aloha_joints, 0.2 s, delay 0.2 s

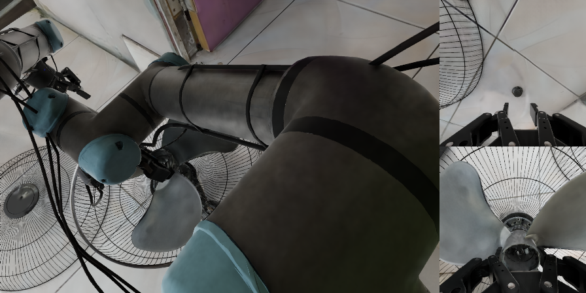R joints 146 -45 72 -114 -108 97, 366 334 202, 23 -21 -95, 65 76 -1, 66. L joints 119 -31 61 -105 -114 -238, 635 681 106, 0 -47 -88, 100 0 0, 44. Camera -1 4 873, 51 25 -82, 13 -97 -21
[2.075, -0.550, 1.072, -1.839, -1.995, -4.149, 0.50, 2.548, -0.787, 1.259, -1.986, -1.882, 1.701, 0.75]

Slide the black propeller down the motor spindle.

[2.075, -0.550, 1.072, -1.839, -1.995, -4.149, 0.50, 2.547, -0.778, 1.264, -1.996, -1.881, 1.699, 0.29]
